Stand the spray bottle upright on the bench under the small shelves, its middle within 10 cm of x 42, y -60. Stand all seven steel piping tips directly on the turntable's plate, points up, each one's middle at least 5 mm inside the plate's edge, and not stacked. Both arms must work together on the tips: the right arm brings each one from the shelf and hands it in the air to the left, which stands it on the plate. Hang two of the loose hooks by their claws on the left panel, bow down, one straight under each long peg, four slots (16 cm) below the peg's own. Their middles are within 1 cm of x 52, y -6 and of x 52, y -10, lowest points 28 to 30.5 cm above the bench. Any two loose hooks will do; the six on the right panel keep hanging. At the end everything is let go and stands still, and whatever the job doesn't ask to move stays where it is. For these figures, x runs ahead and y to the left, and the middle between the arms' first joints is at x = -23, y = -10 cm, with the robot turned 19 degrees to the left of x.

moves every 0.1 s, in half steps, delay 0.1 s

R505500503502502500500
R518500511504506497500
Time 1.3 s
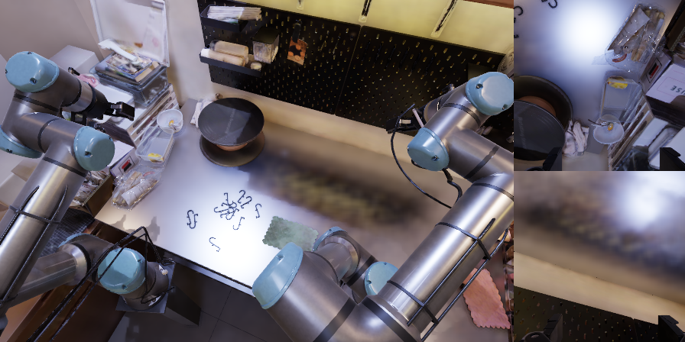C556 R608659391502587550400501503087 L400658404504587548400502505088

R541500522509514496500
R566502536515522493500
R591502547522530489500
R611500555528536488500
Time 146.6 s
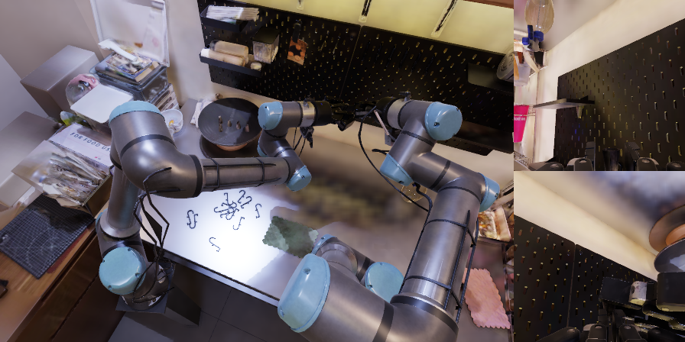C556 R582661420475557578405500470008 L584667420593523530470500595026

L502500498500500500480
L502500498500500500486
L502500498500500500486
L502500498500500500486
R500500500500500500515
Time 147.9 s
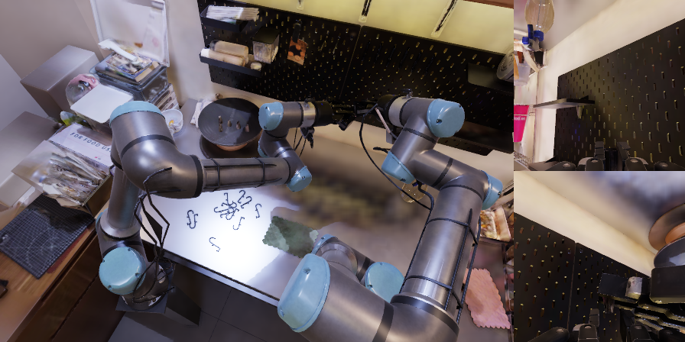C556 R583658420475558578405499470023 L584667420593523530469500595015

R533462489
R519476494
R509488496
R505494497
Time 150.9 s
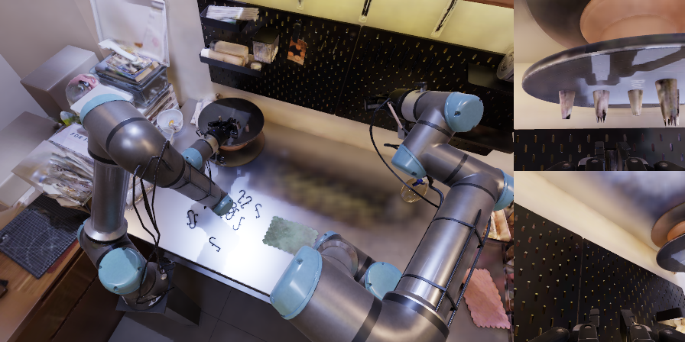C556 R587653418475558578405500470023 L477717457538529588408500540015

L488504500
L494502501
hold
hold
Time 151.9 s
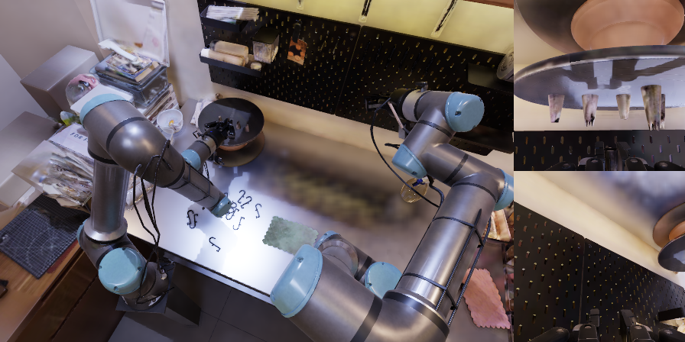C556 R589653419476557578404500471023 L474717457536529589407500537015

R736534561506554499500
R699530548504546499500
R737538540506554499500
R762544527508560498500
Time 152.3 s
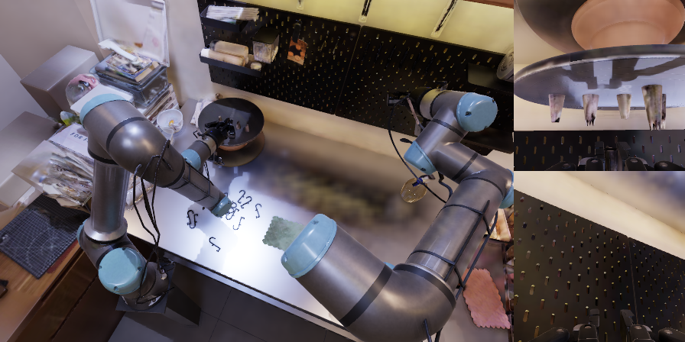C556 R612655426491556583401501489023 L475717457536529589407500537015

R715536516506548499500
R739542503508554500500
R746544488510556500500
R752546474512558500500
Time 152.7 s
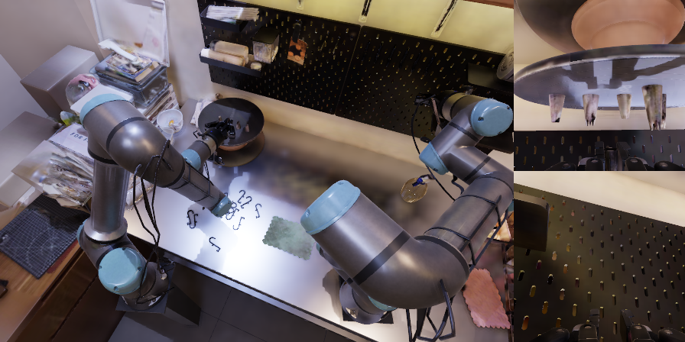C556 R640660429510553584401501511023 L475717457536529589407500538015

R732544466512554500500
R683538468510542500500
R621526474506528501500
R572518484504518501500
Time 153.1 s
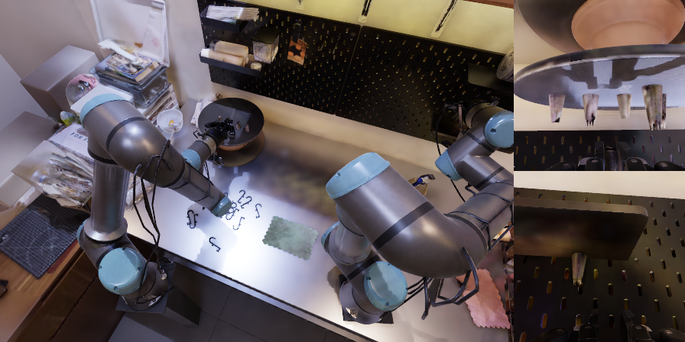C556 R668665426529549582405500533023 L475717457536529589407500538015

R537510491502510500500
R517506495
R507504496
R504504497
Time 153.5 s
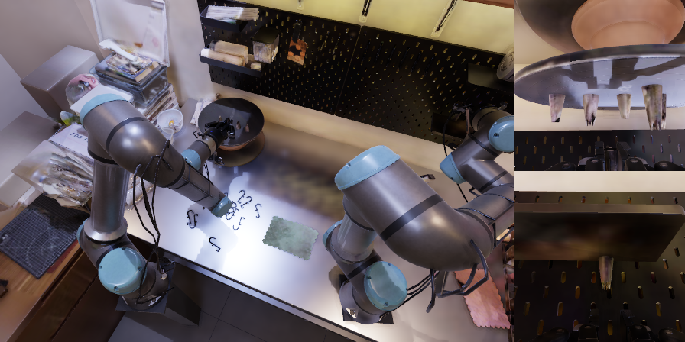C556 R674666424533548581407500538023 L475717457536529589407500538015

hold
hold
hold
hold
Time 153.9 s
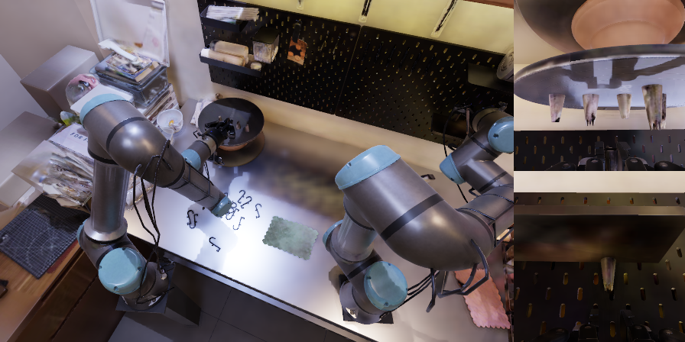C556 R675666424534548581408500538023 L475717457536529589407500538015

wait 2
R502506508
R503512514
R506520521 L500512500
R509522525 L500522500
R509524527 L500534500
R509524527 L500542500
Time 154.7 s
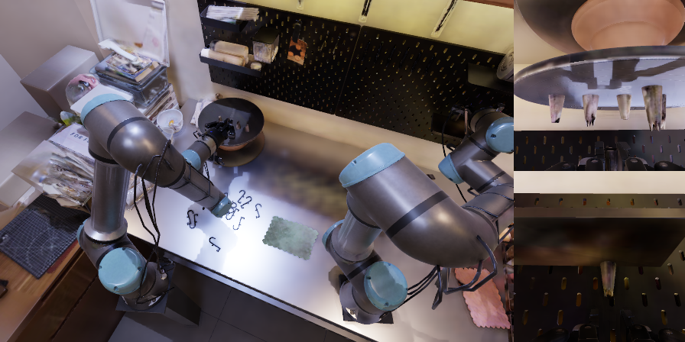C556 R675669426534548581408500538023 L475718457536529589407500537015

R509528525 L500546500
R509528523 L500548500
R508532519 L500548500
R505534515 L500548500
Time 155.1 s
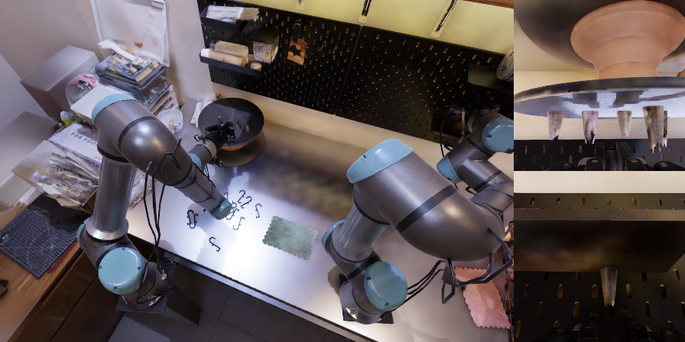C556 R676672429534548581408500538023 L474723457536529589407500537015

R502530510 L500540500
R501528506 L500534500
R501518504 L500526502
R500512502 L502522502
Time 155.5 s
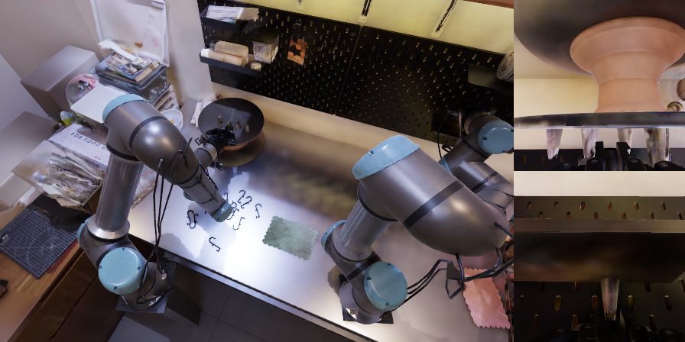C556 R677676430534548581408500538023 L474728457536529589407500537015

R498506502 L502516502
L500512502
R498500502500500500476 L500508500500500500516
R498500502500500500476 L500504500500500500516
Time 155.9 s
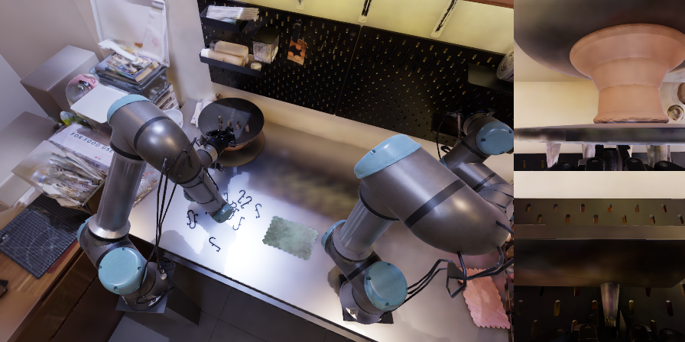C556 R677677430534548581408500538023 L474730457536529589407500537015

R500498500500500500476 L500504500500500500516
L500502500500500500516
R500496500500500500490 L500492500500500502515
R500496500500500500490 L500480500
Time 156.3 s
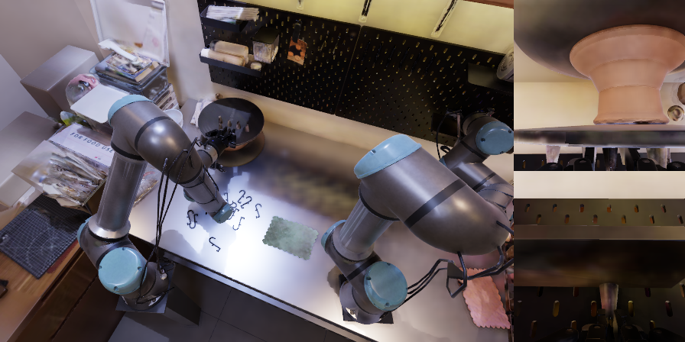C556 R677677430534548581408500538010 L474730457536529589407500537031

R500476498500500500490 L498466492
R499458496 L495454485
R493442485 L491446477
R488430472 L488444472
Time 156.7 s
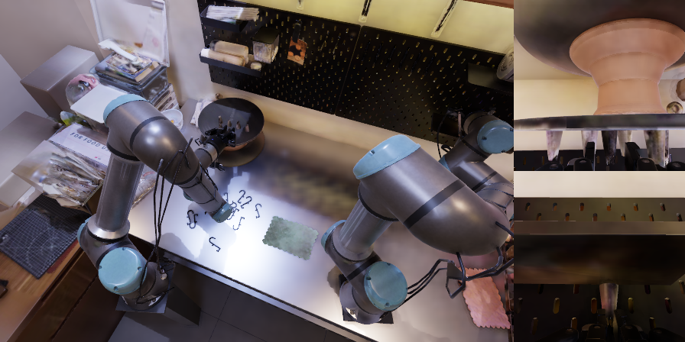C556 R677675430533549581408500538010 L474727457536529589407500537031

R484428460 L488442470
R480428451 L487442468
R484444460 L491456475
R488462470 L495468483
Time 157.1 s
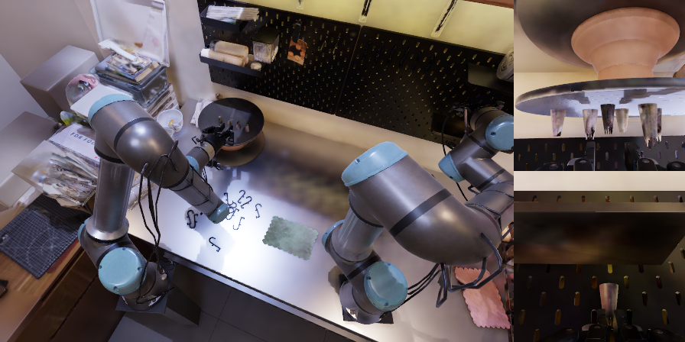C556 R675668426533549581408500538010 L473720453536529589407499537031

R494476481 L496482491
R498486490 L499490494
R499492494 L499494496
R499494496 L500496498
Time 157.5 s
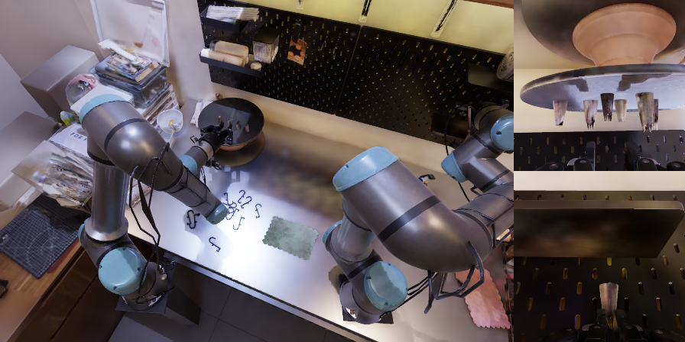C556 R674664424533548581408500538010 L472718452536529589407499537031

R500496498
hold
hold
hold
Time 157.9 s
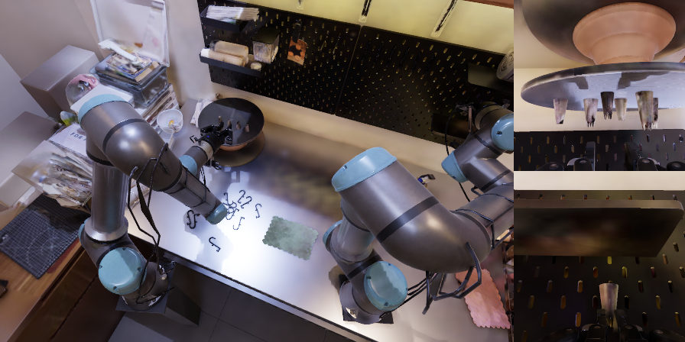C556 R674664423534548581408500538010 L472717452536529589407499537031

hold
L516496501500504500500
L562484502498514500500
L629462503498528500500
L707432495498544500500
L777396479498560500500
L734408478498550500500
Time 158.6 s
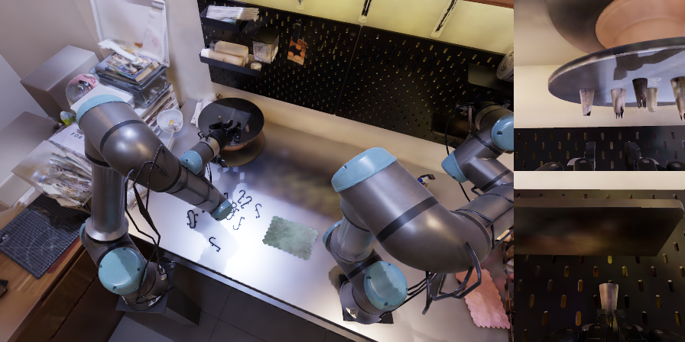C556 R674663423534548581408500538010 L485714452544530584411500546031

L768378453500560500500
L698404458500544500500
L735370431500556500500
L676396442500542500500
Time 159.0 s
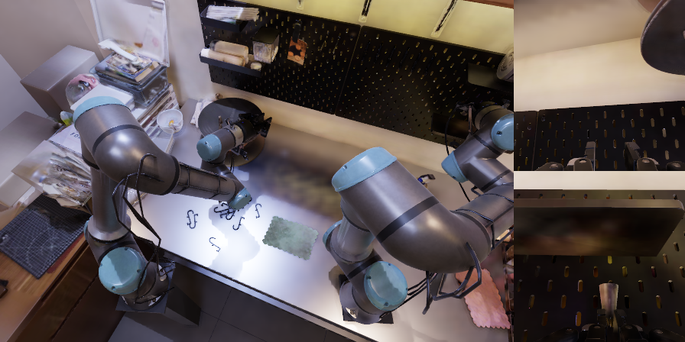C556 R674664423534548581408500538010 L515701448562531572424500565031

L713358411500554500500
L659388427500542500500
L685352396502552500500
L692326368502558498500
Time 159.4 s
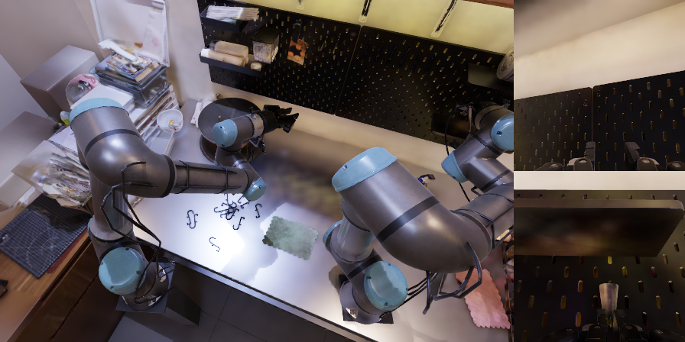C556 R674664423534548581408500538010 L539687439575531558439500579031

L653354388502548498500
L646344375502548498500
L621356380502544498500
L596378397502536498500
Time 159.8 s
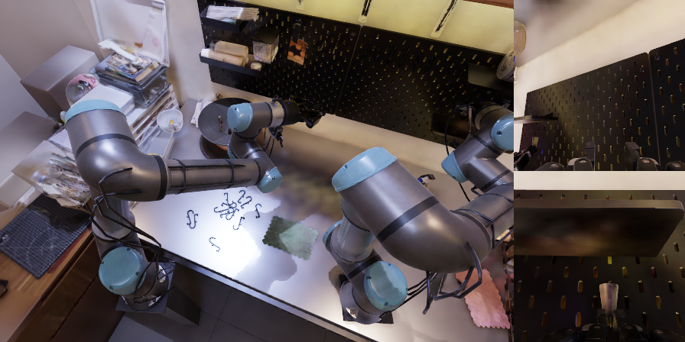C556 R674664423534548581408500538010 L559669425586530541457500590031

L566412424502526500500
L539444451500516500500
L521470473500508500500
L510484488
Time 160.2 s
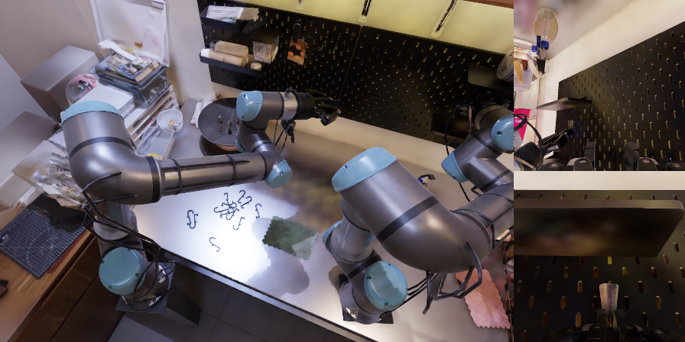C556 R674664423534548581408500538010 L568657415590530531468500595031

L505492495
L502494498
hold
hold
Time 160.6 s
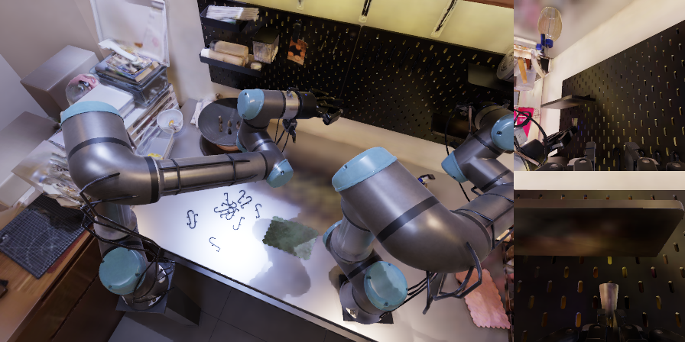C556 R674664423534548581408500538010 L569656414591530530469500595031

hold
R444494513498488500490
R303486535498458500490
R124478538496418501490
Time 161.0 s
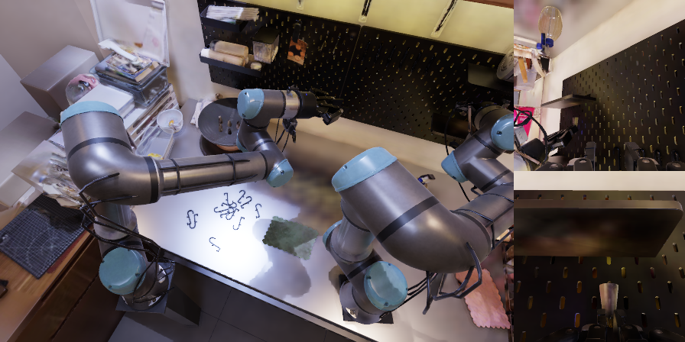C556 R672664424532549581407500537010 L569656414591530529469500595031

R150478533498424500490
R224484516498440500490
R156486483500426500490
R237492479500444500490
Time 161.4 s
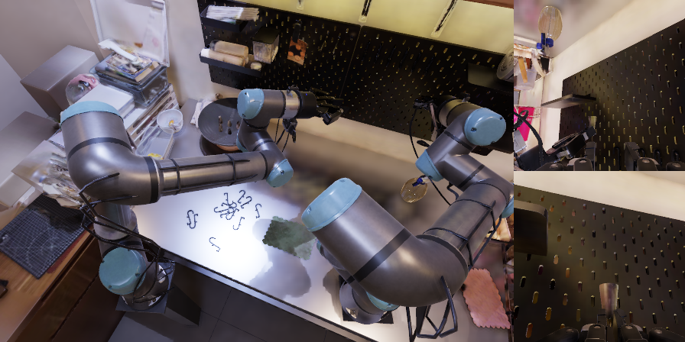C556 R634661428508550586400500509010 L569655414591529529469500595031

R294494478502456500490
R241496450502444500490
R253498439502444502490
R296498447502454502490
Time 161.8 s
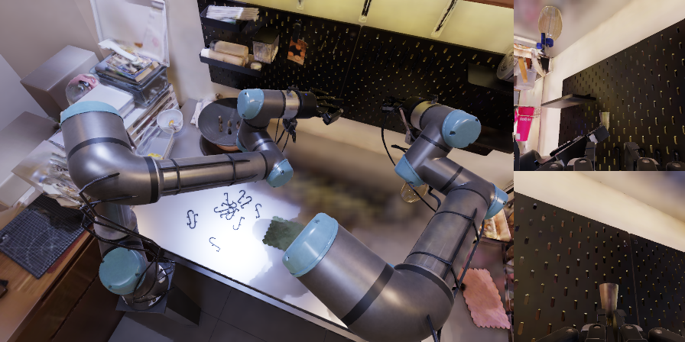C556 R604661426488549586401500486010 L569655414591529529469500595031

R359498459502468500490
R420500475502482500490
R461500487502490500490
R480500494
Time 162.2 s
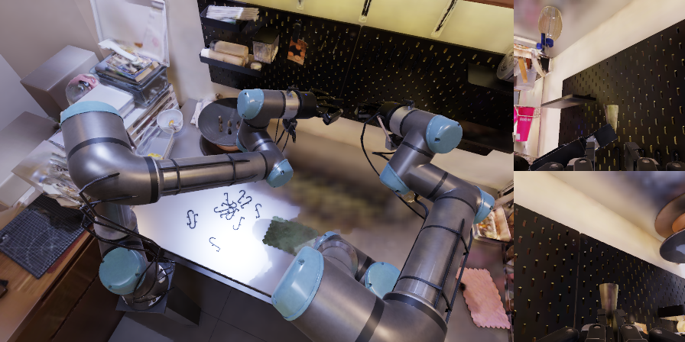C556 R584660420475549584404500471010 L569656414591529529469500595031

R491500498
R496498499
hold
hold
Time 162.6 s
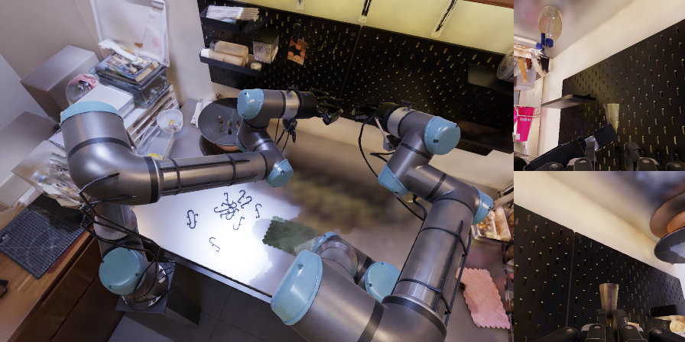C556 R582660420473548583405500469010 L569656414591529529469500595031

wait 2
L507510505
L514520507
L521528512
L523530512
L523534514
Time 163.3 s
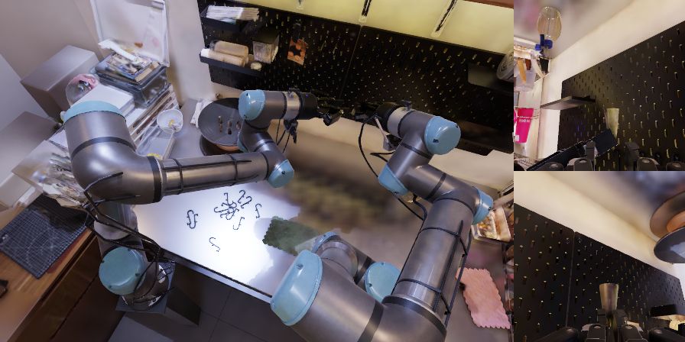C556 R582660420473548583405500469010 L570657415591530530469500595031

L525536513
L525536513
L525534513
L525530513
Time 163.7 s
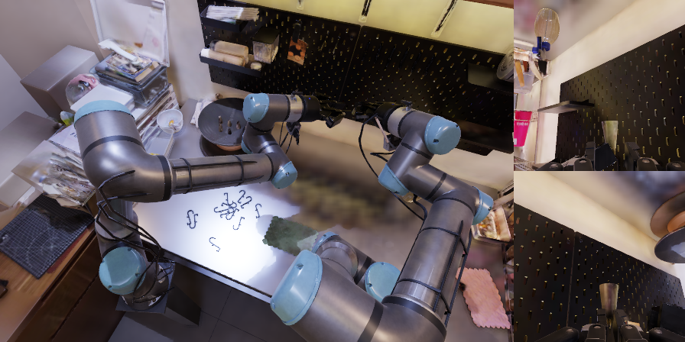C556 R582660420473548583405500469010 L573662416591530530469500595031

L525526513
L525522511
L525518511
L524516509
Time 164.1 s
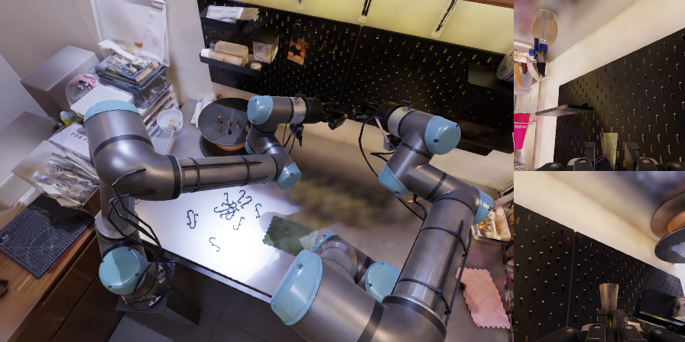C556 R582660420473548583405500469010 L575665418591530530469500595031

L522514508
L518510507
L517508505
L517506505
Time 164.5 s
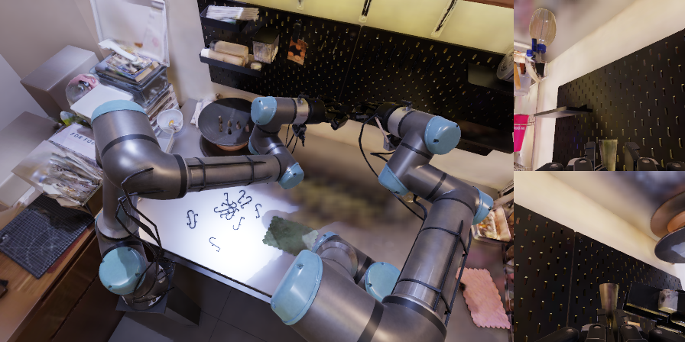C556 R582660420473548583405500469010 L578667419591530530469500595031

L517504505
L517502503
L517502503
L516502501
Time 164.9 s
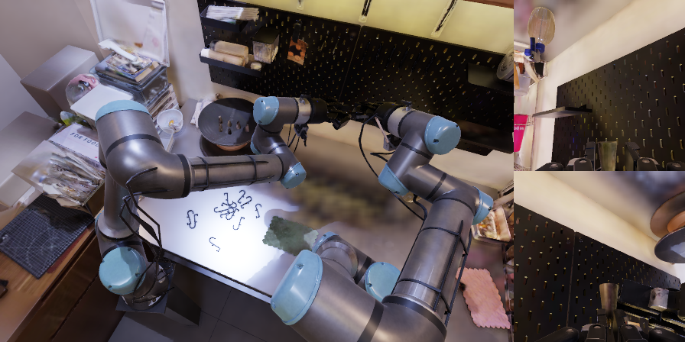C556 R582660420473548583405500469010 L579667420591529530469500595031

L515502501
L515502501
L513502502
L513502502
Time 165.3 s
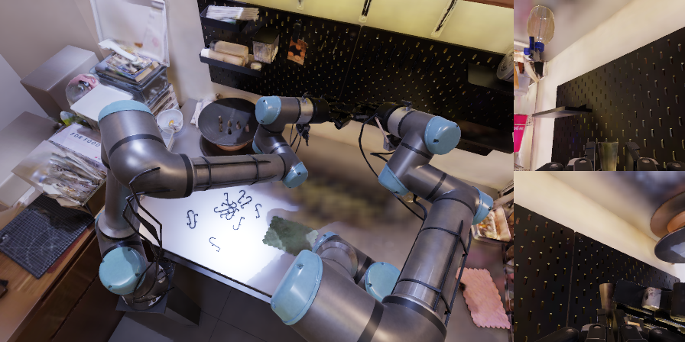C556 R582660420473548583405500469010 L581667420591529530469500595031

L512502500
L510502500
L510502500
L510502500
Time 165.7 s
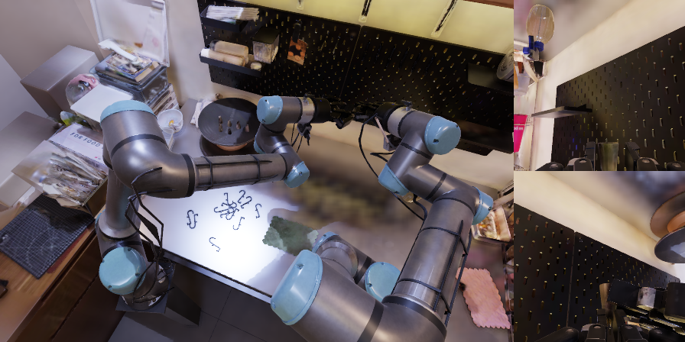C556 R582660420473548583405500469010 L582667421591529530469500595031

L512502500
L512502500
L513502502
L510502500
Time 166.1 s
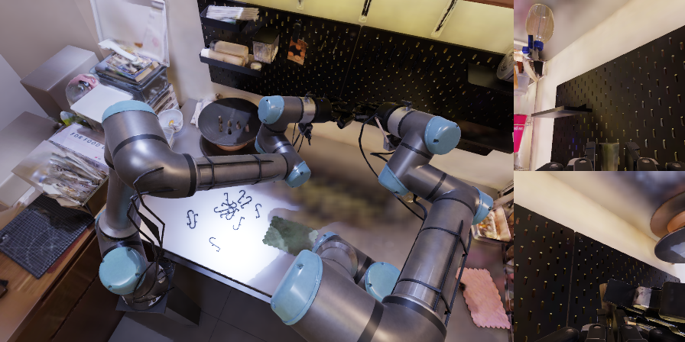C556 R582660420473548583405500469010 L583667421591529530469500595031

L508502500
L506502499
L504502499500502500470
L504502497500502500470
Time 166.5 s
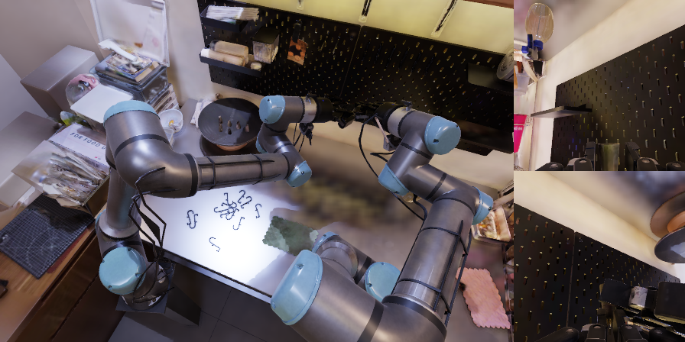C556 R582660420473548583405500469010 L583667421591529530469500595031

L504500497500502500470
hold
L502500500500500500480
L500500500500500500482
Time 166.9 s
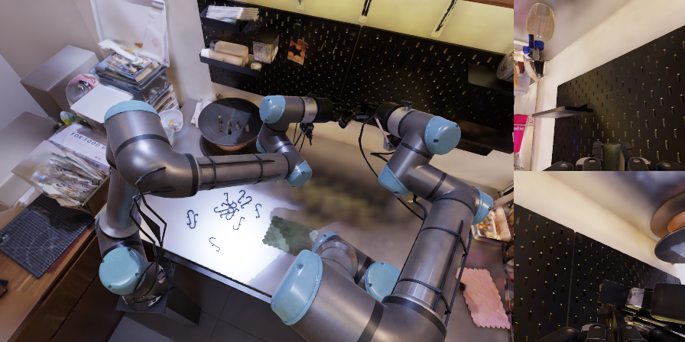C556 R582660420473548583405500469010 L584667421591530529470500595018

L500500500500500500482
L500500500500500500482
R500500500500500500514
R500500500500500500513
R500500500500500500513
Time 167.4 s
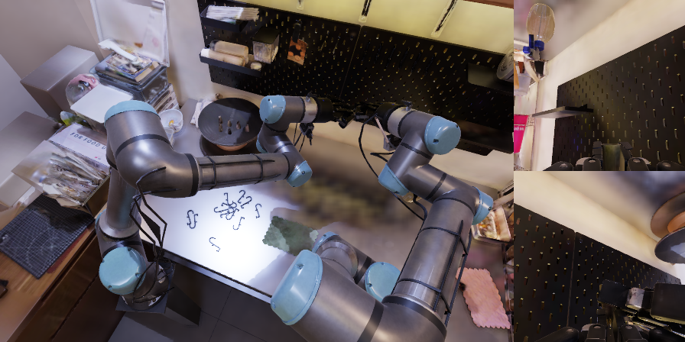C556 R582660420473548583405500469010 L584667421591530529470500595019

R500500500500500500513
R500486500
R500472500
R521454494
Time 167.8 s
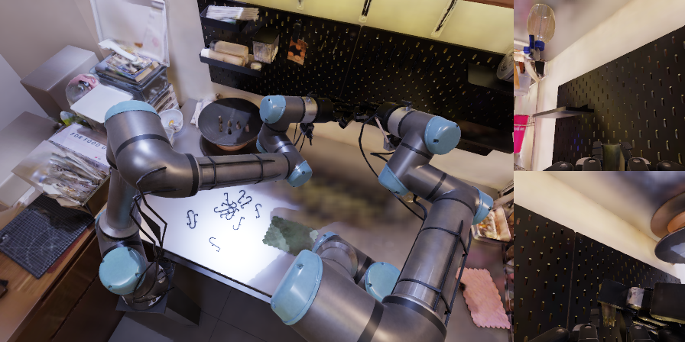C556 R582660420473548583405500469023 L584667421591530529470500595019

R540440488
R540448488
R533462489
R519476492
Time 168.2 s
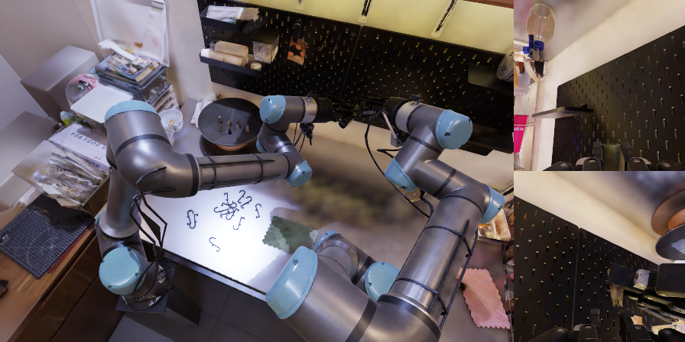C556 R586655419473549583405500469023 L584667421591530529470500595019

R509486496
R504492497
R502496500
hold
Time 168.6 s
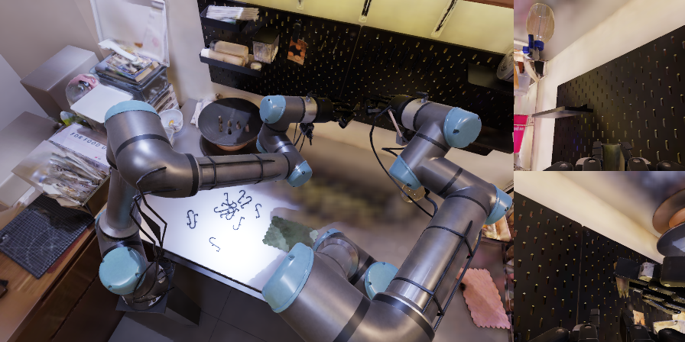C556 R587652418473548583405500469023 L584667421591530529470500595019

hold
L490510510500496500490
L459540539500484500490
L409584577500468500490
L346634618498450502490
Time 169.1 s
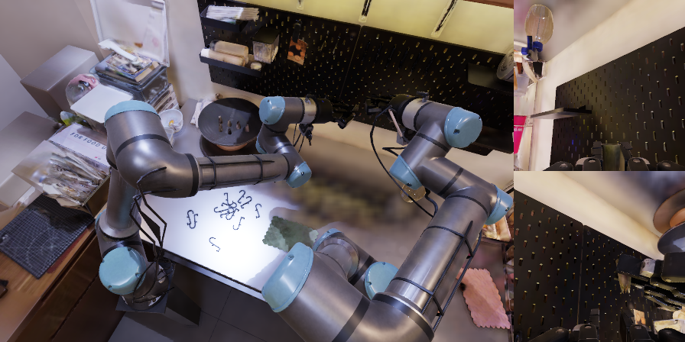C556 R588652418473548584405500469023 L582669422590530531468500595019

L362620605498456502490
L306650622498442502490
L349614589498456502490
L286636602498442502490
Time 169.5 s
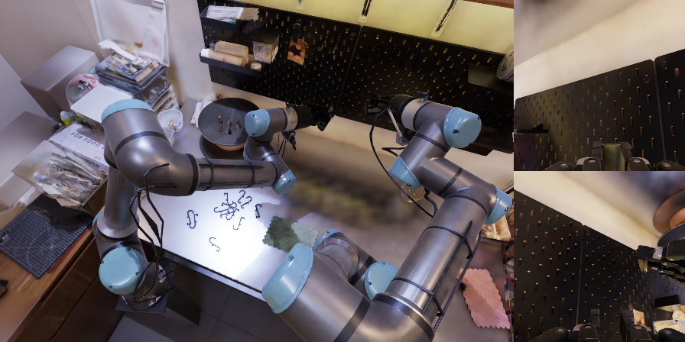C556 R587652418473548583405500469023 L565683435583530548450500587019

L332604576498456500490
L266624583500442500490
L314594562500456500490
L255608561500442500490
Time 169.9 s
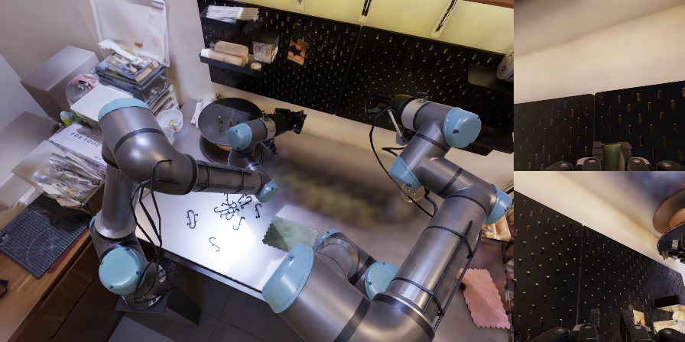C556 R587652418473548583405500469023 L542697446571531564433500574019

L309582542500456500490
L261588538502446500490
L238584526502444500490
L285566518502454500490
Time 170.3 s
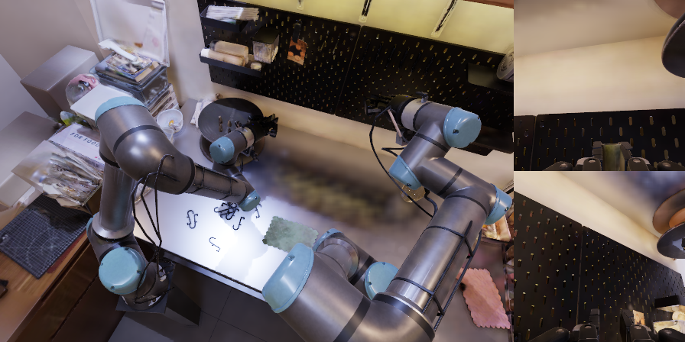C556 R587653418473548583405500469023 L516708452556530577419500558019

L292558509502456500490
L337542502502466500490
L386528500500476500490
L426518498500484500490
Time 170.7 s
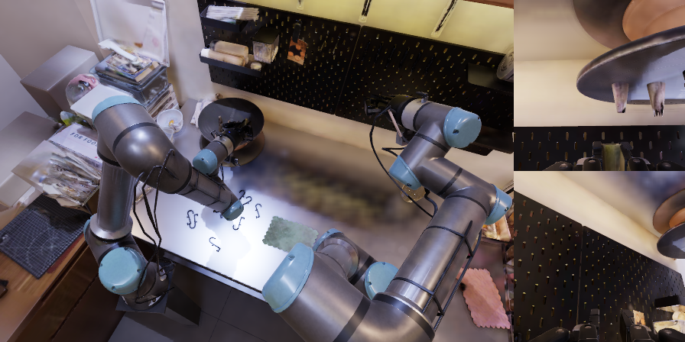C556 R587653418473548583405500469023 L491715453541529586410500543019

L459512500500492500490
L480506500
L490504502
L494504501
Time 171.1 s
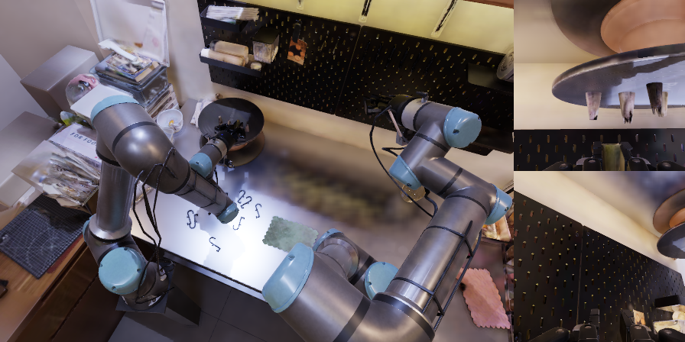C556 R587652418473548583405500469023 L485717453537529588408500538019

L496504501
hold
hold
hold
